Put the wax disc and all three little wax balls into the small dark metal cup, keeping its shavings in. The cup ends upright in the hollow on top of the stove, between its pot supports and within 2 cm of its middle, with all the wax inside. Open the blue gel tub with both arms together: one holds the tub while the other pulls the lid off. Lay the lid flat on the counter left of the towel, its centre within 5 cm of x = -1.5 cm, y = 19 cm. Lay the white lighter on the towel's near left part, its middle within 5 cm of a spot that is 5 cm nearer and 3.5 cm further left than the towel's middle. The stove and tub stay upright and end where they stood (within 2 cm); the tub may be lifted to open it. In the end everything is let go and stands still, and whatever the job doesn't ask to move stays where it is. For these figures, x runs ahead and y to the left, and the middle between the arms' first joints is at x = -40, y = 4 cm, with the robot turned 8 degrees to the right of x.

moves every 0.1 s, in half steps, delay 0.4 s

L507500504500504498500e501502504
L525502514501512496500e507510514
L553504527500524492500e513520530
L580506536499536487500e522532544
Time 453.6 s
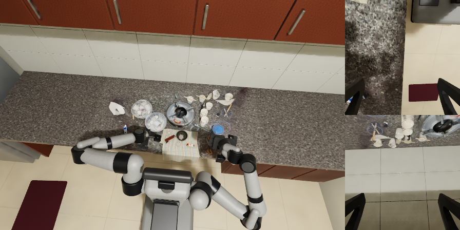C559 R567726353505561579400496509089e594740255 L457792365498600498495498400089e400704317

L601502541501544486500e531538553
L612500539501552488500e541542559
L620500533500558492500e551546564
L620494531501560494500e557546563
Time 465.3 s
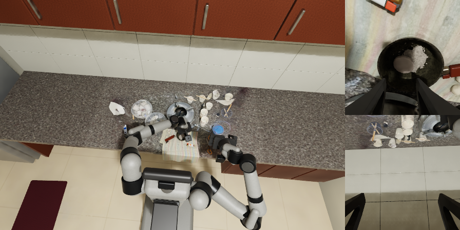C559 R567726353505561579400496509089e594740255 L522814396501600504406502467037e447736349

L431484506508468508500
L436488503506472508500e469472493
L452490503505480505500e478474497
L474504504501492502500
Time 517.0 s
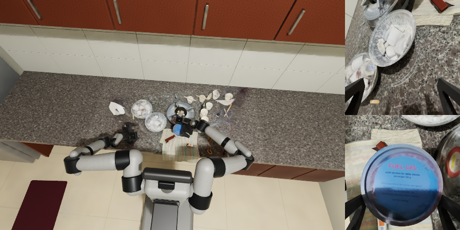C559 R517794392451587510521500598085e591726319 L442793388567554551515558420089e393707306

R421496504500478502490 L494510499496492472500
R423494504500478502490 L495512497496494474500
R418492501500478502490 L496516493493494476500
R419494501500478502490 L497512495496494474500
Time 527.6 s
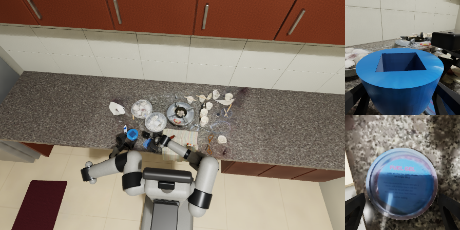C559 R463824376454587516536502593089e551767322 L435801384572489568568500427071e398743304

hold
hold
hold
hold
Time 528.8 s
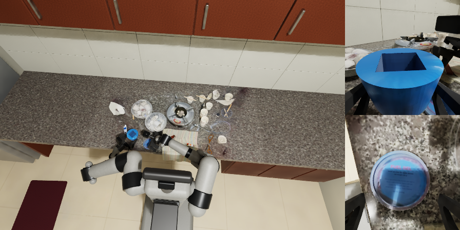C559 R463817377453587515530499595089e554763325 L435801384572489568568500427071e398743304

R469432526500462502500
R468436521500460500500
R465444518498460500500
R460446521500462498500
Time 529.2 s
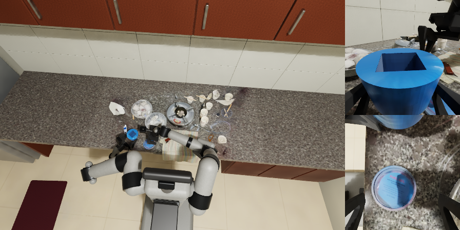C559 R459805382451587502504500600089e554748336 L435801384572489568568500427071e398743304

R451450517500462500500
R443448515500460500500
R454474501500476500500
R469496491500492500500
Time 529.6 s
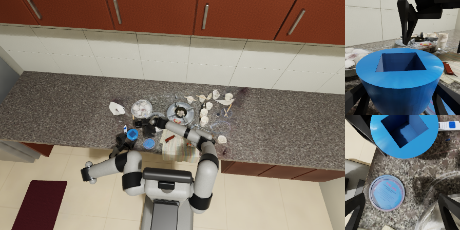C559 R452794387452587488476501597089e548735343 L435801384572489568568500427071e398743304

R484510488
R492516492
R493512496
R489508495
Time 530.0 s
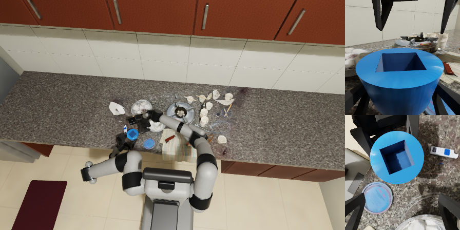C559 R443787389455587479457499590089e537729346 L435801384572489568568500427071e398743304

R487508493
R489510493
R495506497
hold
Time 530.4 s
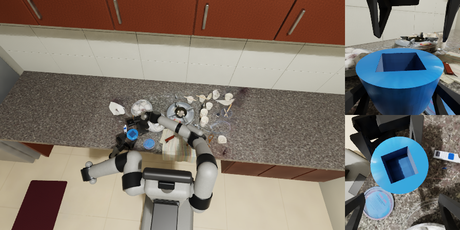C559 R441790387455587478457501590089e535730346 L435801384572489568568500427071e398743304

hold
hold
hold
R495506495
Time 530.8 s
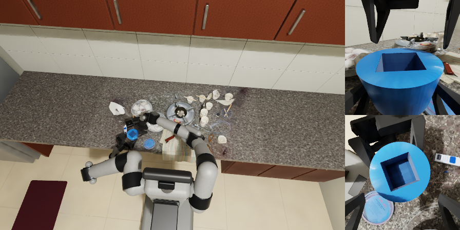C559 R439791386455587478457501590089e534731346 L435801384572489568568500427071e398743304

R492512490
R495512488
R494510492
R491508496
R491510494
R491510494
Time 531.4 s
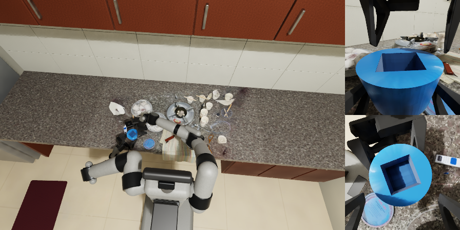C559 R438792385455587478457500590089e533731346 L435801384572489568568500427071e398743304

R491510496
R489508493
R493504494500500500473
R497502497500500500473
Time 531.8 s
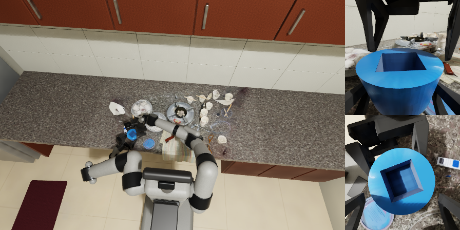C559 R437794385455587478457500590089e532732346 L435801384572489568568500427071e398743304

R500502500500500500479
R500502500500500500479
R500502500500500500479
hold
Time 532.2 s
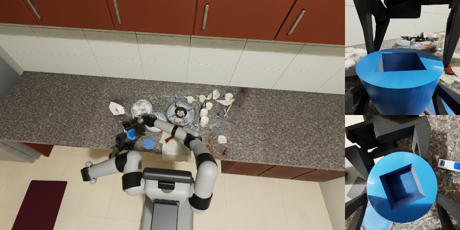C559 R435795384455587478457500590083e531733345 L435801384572490568569500427071e398743304

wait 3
L500500498500500500520
L500500500500500500520
L500500500500500500516
R499496498
R500496500
hold
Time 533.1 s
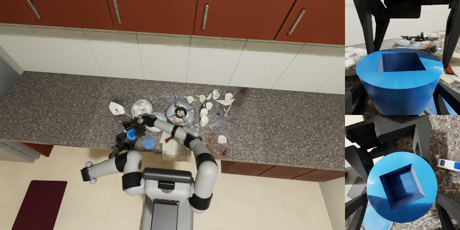C559 R435796384455587478457500590083e531733345 L435801384572490568569500427081e398743304

hold
R521490513 L490502489
R542484529 L482502481
R561480537500504500490 L475502476
R567480530498504500490 L475504474
R571488513496510501490 L484498490491496502500
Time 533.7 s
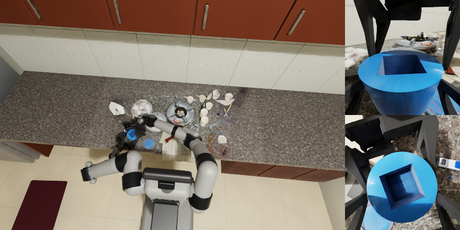C559 R436796384455587478457500590083e532733345 L434801384572489568569500427089e397742304

R575492504498516501490 L490494506485492505500
R576500502498518500490 L492492515482490506500
R578502502500518498490 L492488517484490506500
R578502500500520500490 L494490515484490506500
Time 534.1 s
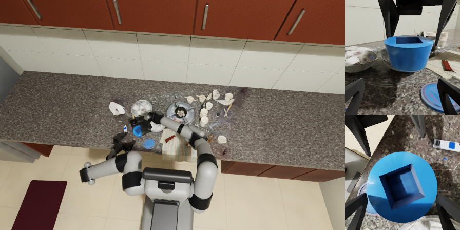C559 R447793390455587480460500592083e540731346 L430801381572490569570500428089e396741303

R577502498498520500490 L495492513482490506500
R554504498498514500490 L494492509488494505500
R552502498500514500490 L494492509490494506500
R559496496500516502490 L493496511485490505500
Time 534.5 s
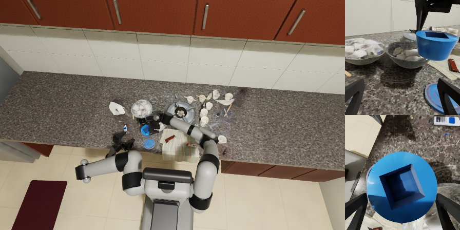C559 R462793391452587486471500596083e554731343 L429800384566501575575494434089e394732304

R574498499498520501490 L497492512483490504500
R558504506498516500490 L494492509488494505500
R554504498498514500490 L492494508488492505500
R555496493500516502490 L493498511485490505500
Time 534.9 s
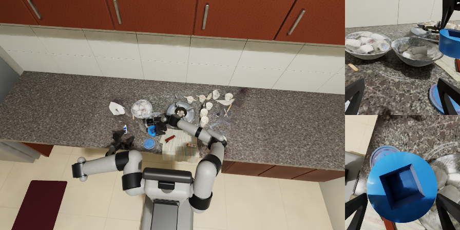C559 R473793390451587491481500598083e564731339 L427798386562510578579490439089e393725304

R575498497500520502490 L495492513485490505500
R559504504498516500490 L491490510491492504500
R554504498498514500490 L492494508489492504500
R555498495500516502490 L492502508483488504500
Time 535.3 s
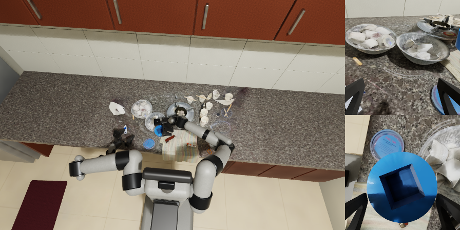C559 R485793390451587496492500600083e573730334 L427797388557520580582487444089e393719305

R575500497500520500490 L493494513482488506500
R558504499499516498490 L492492508491492504500
R552502496498514500490 L490496508491492504500
R554496497499516504490 L490502508485490505500
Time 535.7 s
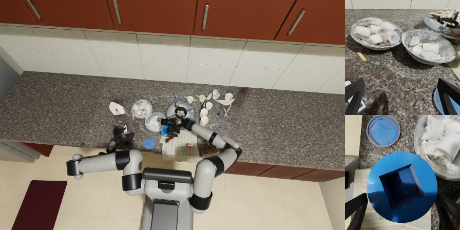C559 R497794389450587501503500600083e581729329 L426796390552528581586485450089e393714304

R577500498500520500490 L493496513482488506500
R554502498500514500490 L493494511489492504500
R547500495500512502490 L494496507489492504500
R552494496501514504490 L490502506485490505500
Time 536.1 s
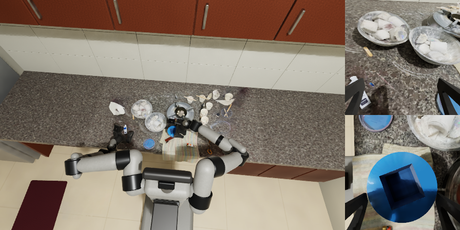C559 R509794389451587507515501599083e588727323 L425796392546537581589483457089e393710304

R575498497500518500490 L491496512484488506500
R554502498500514500490 L491496510491492504500
R546500497500512502490 L495496511491492504471
R552496498501514502490 L492504508485490505471
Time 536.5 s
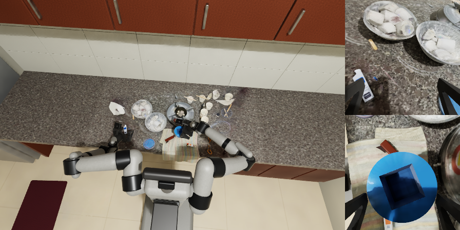C559 R520794389452587512525501597083e593725316 L424796394540547579592482465089e393707304

R576498500502520500490 L495498513485488505484
R553498500500514500490 L499496512491492502500
R546498497500512502490 L504502509489494502500
R554498497500516502490 L498508508485492505500
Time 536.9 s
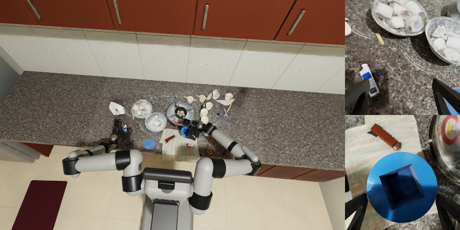C559 R532795388454587517535501593083e597721310 L421797396532556577595483472068e393705304

R579500498500520498490 L497502514485490505500
R554500498500514500490 L497500512489492502500
R549498500501514502490 L498504510489492502500
R562498500501516502490 L490510508485490505500
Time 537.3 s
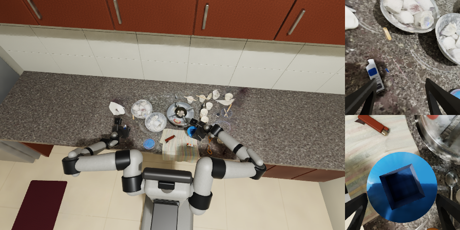C559 R544795388455587522545501589083e600717305 L420797397526563573597484480059e393704305

R582500501500520498490 L491508512484488506500
R557500501500516498490 L495504511491492504500
R549498501502514500490 L496506509489494504500
R557498501501516502490 L490512506485490505500
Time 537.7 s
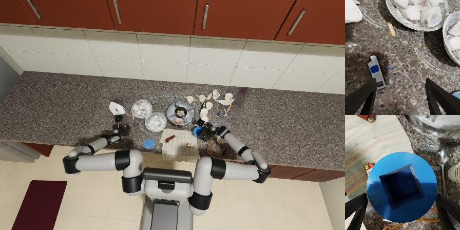C559 R555795387457587527554501584083e602713300 L419798399520571568598484487059e394705306

R580498503500520500490 L490508514485488505500
R559498504500514500490 L498506510491494502500
R543498518502508500490 L494508509489492504500
R546502532501508502490 L490514508482488506500
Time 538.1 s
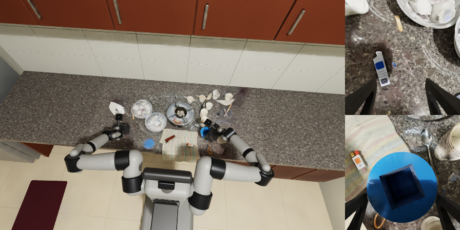C559 R566796387461587531563501578083e603710297 L418799401514577562599487494059e394707309

R553502535501508502490 L493510513485488505500
R543508543 L497510512485490505500e533480543
R532512555 L493508513482490506500
R529512560 L498488533488492505500
